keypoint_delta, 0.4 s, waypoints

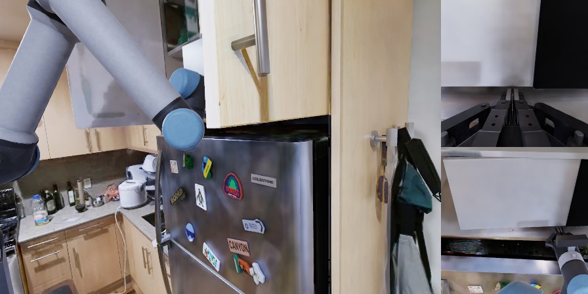R 105 -23 746, 67 22 71, 73 0 -69, 1. Camera -3, -1 13 99, 100 6 0

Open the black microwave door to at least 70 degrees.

R503501505503500497497500503
